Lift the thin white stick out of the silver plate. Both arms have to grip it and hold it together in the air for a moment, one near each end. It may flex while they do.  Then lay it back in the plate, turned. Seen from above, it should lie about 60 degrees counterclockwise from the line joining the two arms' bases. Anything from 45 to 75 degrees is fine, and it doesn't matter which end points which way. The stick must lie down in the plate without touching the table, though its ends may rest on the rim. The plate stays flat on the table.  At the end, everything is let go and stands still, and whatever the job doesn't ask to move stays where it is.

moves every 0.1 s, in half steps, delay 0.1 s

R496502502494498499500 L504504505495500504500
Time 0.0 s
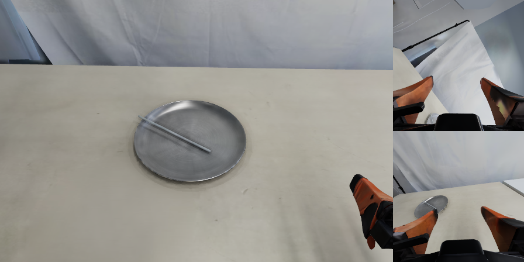C546 R566574299491525597599510506100 L418542297483466592557420481100

R492502505486496496500 L506506509492500509500
R482504514472490492500 L517516522482502522500
R473502521462484489500 L526522535471504531500
R459504531456478484494 L538532549458508549493
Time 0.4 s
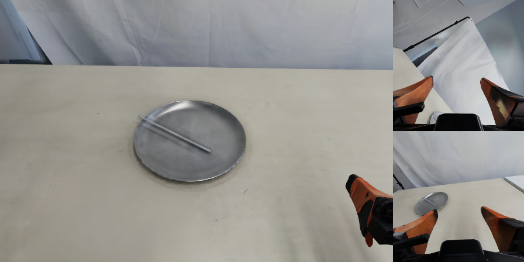C546 R565575300489534593599509508100 L419544299485470594562423485100

R451506538453472480494 L548538560448512562493
R439510549453466478491 L559552572439522580490
R433512555455464474494 L567560582433530590493
R425514560461462476492 L571566586432542594490
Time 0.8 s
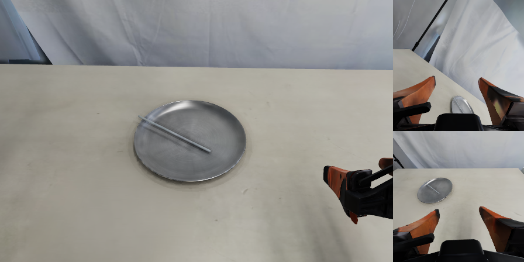C546 R557576307481559578598502522090 L426551308498496600584446499089

R423516560464462478495 L573568587434550595493
R424518561470462479492 L571570586439558594491
R423520560476462483494 L571572586444566590494
R423522560479462485492 L572574585452574585491
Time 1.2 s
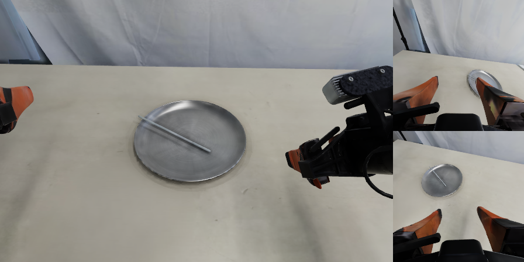C546 R543579318475577558590497544079 L437563324516542589598500482076

R421522559482464487495 L573574583456580579493
R421524559486464489492 L573574583463584571490
R423524560487464490494 L572576582467588569493
R424528559489464491492 L569578578473592566490
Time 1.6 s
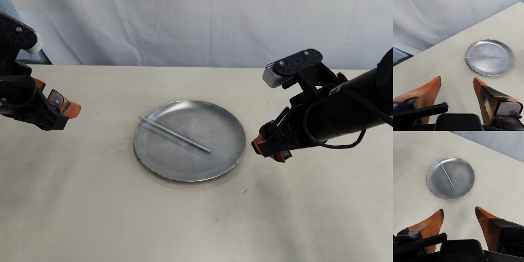C546 R533582327471583547581495559071 L446574337527568568579525444066

R424530559491466492495 L568578577477594561493
R423532556491466495492 L567580574480596556491
R423534556493466496494 L565582573482598552494
R429536550495468497493 L560580566486594545492
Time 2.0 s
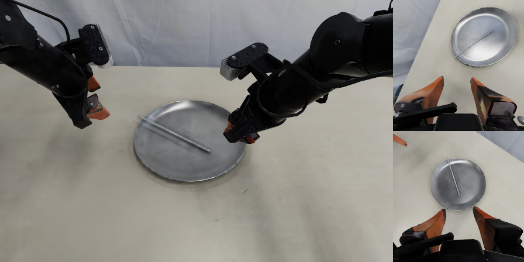C546 R519588339466587536567496574060 L457587353530587539522534408053

R434538546497470498495 L555578560489590540494
R443536540496474500494 L547570550491580534493
R450534535496476500500 L540564541492570528500
R461530525497482501500 L533552530494556522500
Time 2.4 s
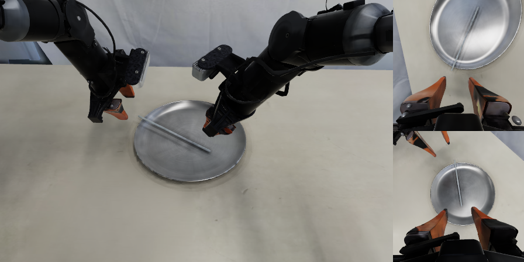C546 R511593346462588530557496582053 L464598363526594523477529407045

R467526519497484501500 L526544523494546517500
R475520510497488501500 L519532514495534511500
R481514507497492501500 L515522507497524508500
R487508502 L508512498497514505500
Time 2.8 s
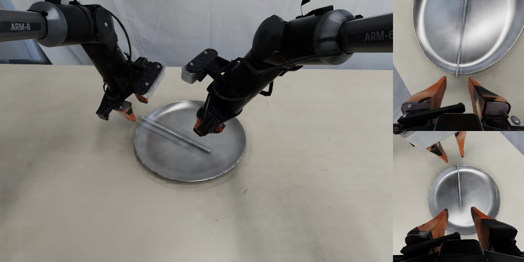C546 R506597349460588526550497586052 L468605369523596516452525416044

R491504499 L507506497496508502500
R492504497 L505504496
R495504497 L505504496
R495504497 L503504495
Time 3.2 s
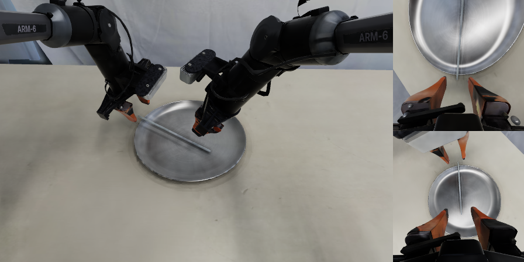C546 R506597350460588526550497587052 L468605369522596515450524417044

R495504497 L503504495
R493504496 L505504496
R493504496 L505504496
R495502497 L503504495
R497502498 L503504495
R497502498 L503504495
R496502500 L503504495
R497502498 L503504495
R497502498 L503504495
R497502498 L503504495
R497502498 L504502498
R497502498 L504500498
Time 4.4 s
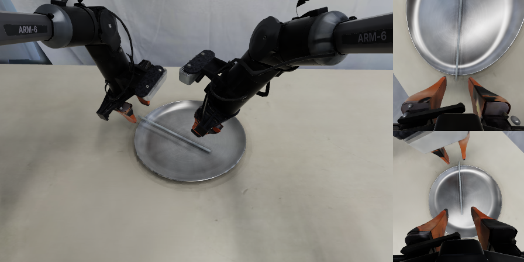C546 R506598349460588525549498587052 L468606369522597514450523417044

L504500498
hold
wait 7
R499500502502498504500 L512512503
R497500505506498509500 L523524505
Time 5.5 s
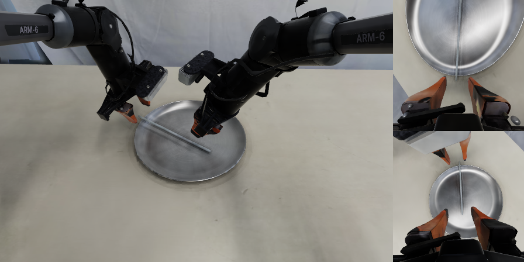C546 R505598349459588524549498587052 L469606368522597513449523417044

R493504507507498511500 L529540506500502500500
R494506513509500512500 L529550506
R497506520506502509500 L521542508
R501508522504504505500 L514532508
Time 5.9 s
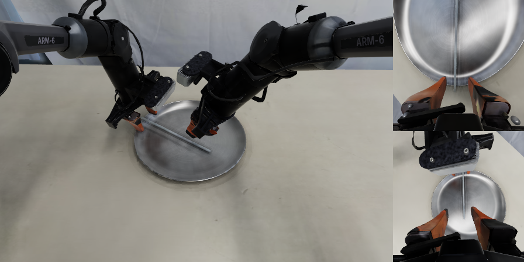C546 R502598349453585525546499589052 L472612367521597510447521418044

R502510520 L506518509504498498493
R501506522 L503510507504498498493
R501502522 L501510503503498499491
R502500520 L499508502500498500494
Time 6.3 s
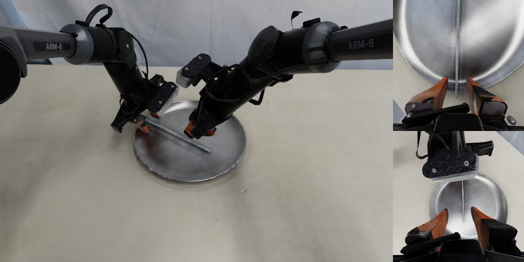C546 R501600351452584525546499589052 L474615368522597512447522418035

R503500514 L498508503500498500466
R504498512 L498506503500498500468
R505498510 L498504503502498501483
R505498510 L498502503
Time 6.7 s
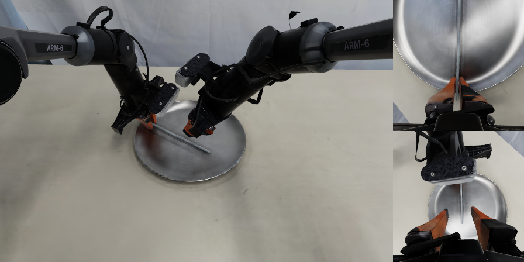C546 R501600352452584526546499589052 L474615368522597512447522418004

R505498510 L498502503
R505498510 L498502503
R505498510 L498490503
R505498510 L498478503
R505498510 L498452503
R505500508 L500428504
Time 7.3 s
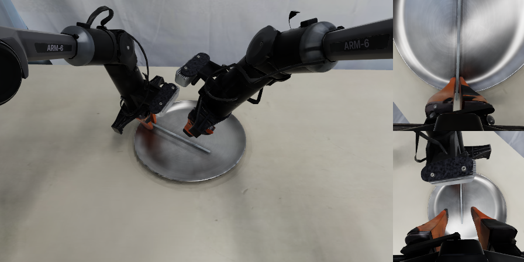C546 R501600352452584526547499589052 L474615368522597512447522418004

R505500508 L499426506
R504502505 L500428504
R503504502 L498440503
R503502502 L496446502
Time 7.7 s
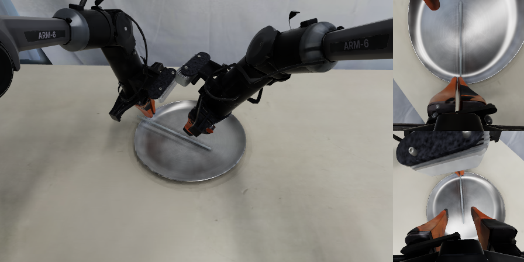C546 R501600353453584527547498588052 L474605369522597512447522418000

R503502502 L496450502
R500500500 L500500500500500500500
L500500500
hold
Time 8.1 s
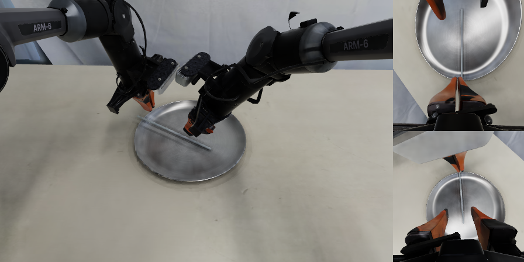C546 R501600353453584527547498588052 L474602368522597512447522418000

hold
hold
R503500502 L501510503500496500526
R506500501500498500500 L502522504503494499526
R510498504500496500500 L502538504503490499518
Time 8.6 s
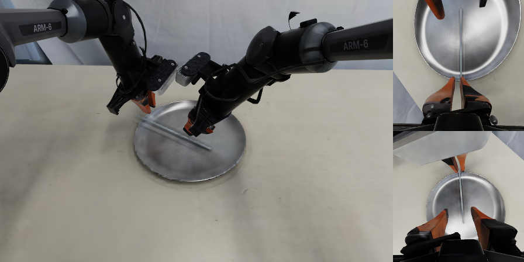C546 R501600353453584527548498588052 L474602368522597511447522418016

R511498505 L502546504503490499500
R511498502500496500500 L502544504503490499500
R507500497 L501530506502492501500
R505502496 L501524506
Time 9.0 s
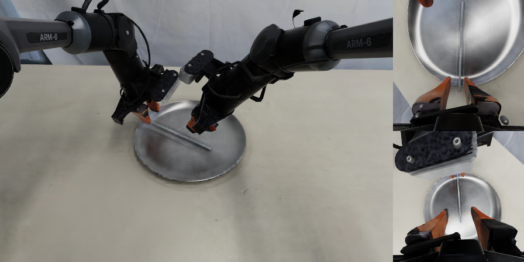C546 R503599354453583528547497588052 L475608368522597513451523416026

R506502494497496501500 L500522504
R506502494 L498522503
R506502494497494501500 L498524503
R504502493 L498522503
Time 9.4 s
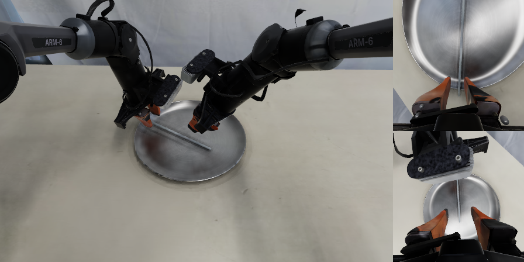C546 R504599355452583528546497589052 L475612368521597514452523415026

R504502493 L498522503
R503500495 L499520502
R503500495 L499516502
R501502494 L499510502
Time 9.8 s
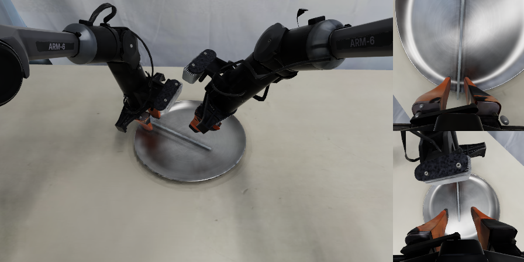C546 R504599355452583528546497589052 L475614368521597514452522415026

R501502494 L499508502
R501502494 L499506502
R501502494 L499506502
R501502494 L499506502
R500502496 L499504502
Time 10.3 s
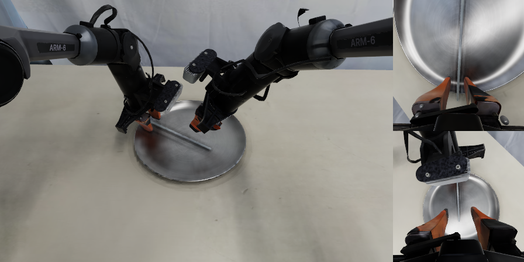C546 R504599355452583528545497589052 L475614368521597514452523415026

R500502496 L499504502
L499504502
L499506502
L499504502
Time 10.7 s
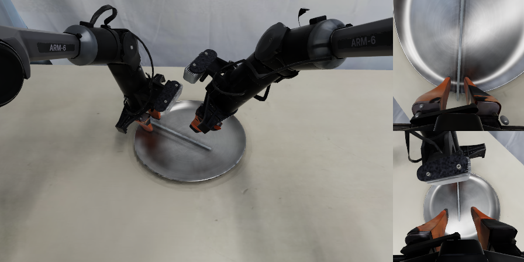C546 R504599354451583527545497589052 L475615368521597514452523415026

L499504502
hold
hold
hold
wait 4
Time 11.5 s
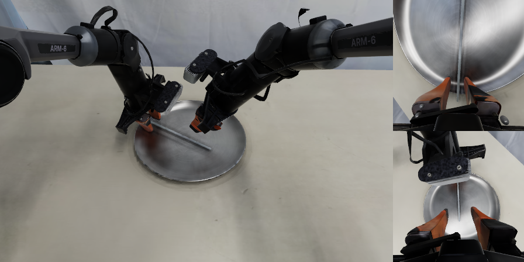C546 R504599354451583527545497589052 L475615369521597514452523415026

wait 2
L498502499500500500492
L498502496500500500492
L498502496500500500478
L498498499500500500481
L500496500501500498494
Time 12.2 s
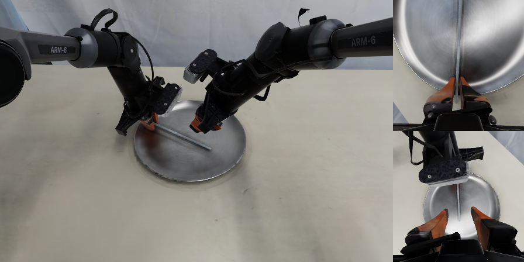C546 R504599354451583527545497589052 L475616368521597514452522415005

L500494500
L499494502
L500494500
L500494500
L500494500
L500494500
L500494500
L500496500
L500496500
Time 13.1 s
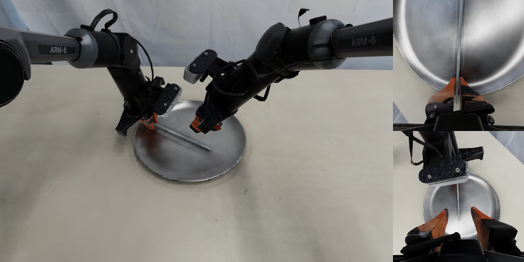C546 R504599354451583527545498589052 L475616368521597514452523415003

L503496499
L503496499
L503496499
L500496500
L500496500
L500496500
L500496500
L500496500
L503496499
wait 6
L500488500
L499478502
L500452500
L499434502
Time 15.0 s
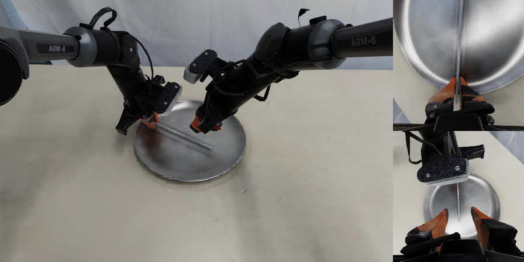C546 R504599354451583527545498589052 L475614368521597514452523415003

R500502500 L501440503
L498446503
L496454502
R500502500 L496460500
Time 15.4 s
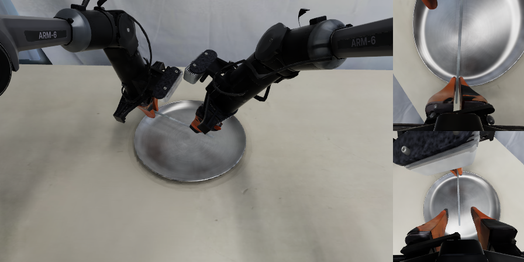C546 R504599354451583527545498589052 L476606368522596514452524416003

R500504500 L496462502
L496468502
L495474504
L495476504
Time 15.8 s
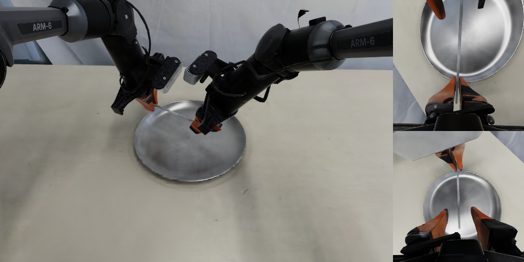C546 R504600354451583526545498589052 L476601368522596514452524416003

L495476504
R500502500 L495476504
L495476504
R500502500501500498489 L495482504
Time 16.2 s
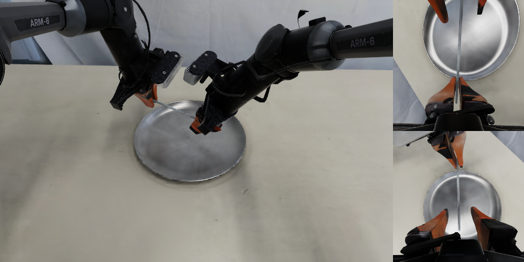C546 R504600354451583526545498590052 L476598368522596514452523416003

R500502500501500498489 L495488504
R500502500500500500460 L495492504
R499500502500500500460 L495494504
R499500502501500498472 L496496502
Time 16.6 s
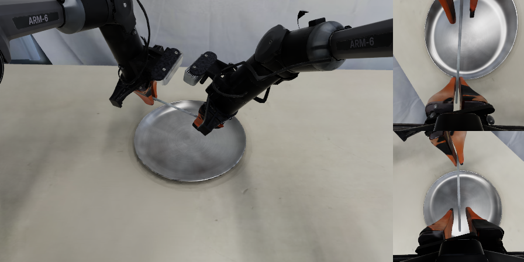C546 R504600354451583526544498590008 L476596368522597514452523416003

R499500502501500498492 L496498502
hold
hold
hold
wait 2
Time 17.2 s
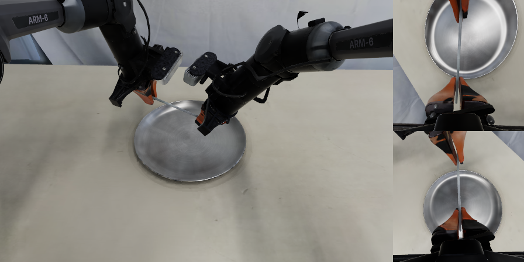C546 R504600354451584526545498589003 L476596368522597514452523415003

hold
hold
hold
hold
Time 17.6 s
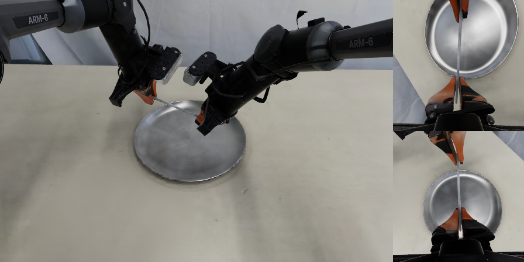C546 R504600354452584526545498589003 L476596369522597514452523415003

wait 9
R500500500500500500527 L500498500
R500498500500500500527
R511478493502506501540
R521458489503510502532 L505500496
R549434467505522503520 L512504489496492500498
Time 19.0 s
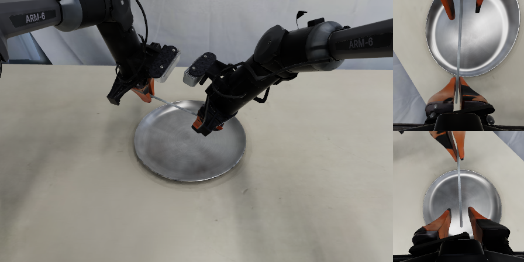C546 R505600353453584526544497590046 L475596369521597515453524415003

R573414451507532504506 L515504483494484499498
R596424432502538504500 L526508469490460496498
R604442423499542502500 L537512452489444495498
R599464420497540501500 L547520440485430493498
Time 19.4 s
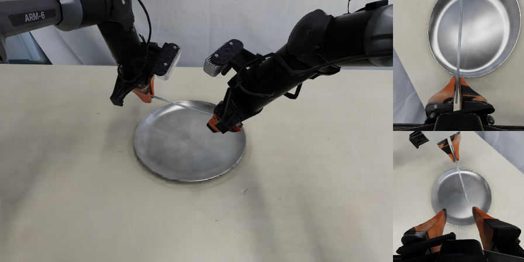C546 R518588343457583535559496581059 L476595366519597515470520407003

R591478425496538502500 L552524436486426492498
R567486445501528503500 L552528438486422492498
R548490464501522503500 L550532439488422493498
R527490484502514504500 L547538442488422493498
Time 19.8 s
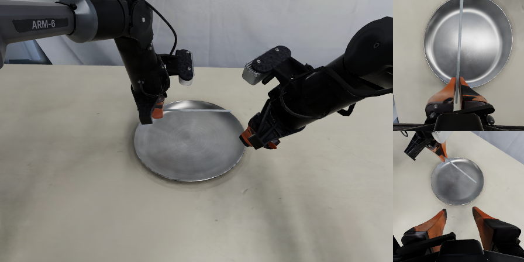C546 R530585332464584540570496572059 L483599355514598515513513402003

R515492495502510504500 L545544446488422493498
R507492500502508504500 L539552451488422493498
R506492501502506504500 L536560457488422493498
R504492500501506503500 L527564467488422493498
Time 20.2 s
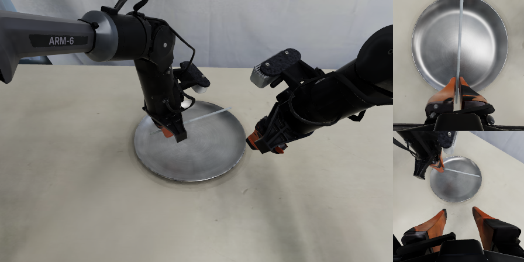C546 R531585331465584541571496570059 L489603348511598515550508414003

R504492500501506503500 L520568475485424493498
R504492500501506503500 L513564482487440494498
R504492500 L511558486490456496498
R503492499 L510546487494476499498
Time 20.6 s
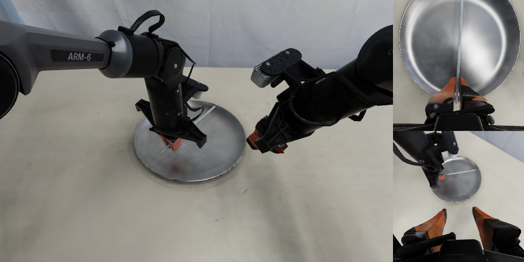C546 R531585331465584541572496569059 L491611345508599514582502443003

R503492499 L510538487496490500498
R502492501 L509532489
R502492501 L509526489
R502492501 L509524489
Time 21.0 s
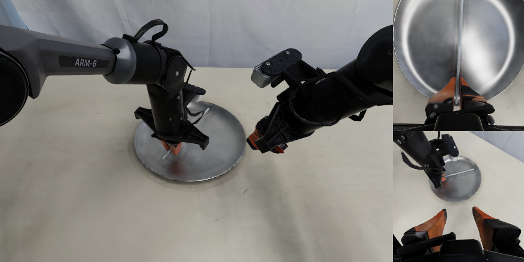C546 R531585331465584541572496569059 L491613345507599514585501447003

R502492501 L507524488
R502492501 L507512488497502501538
R503492499 L507502488498502499538
R503496499 L505472484500502500527
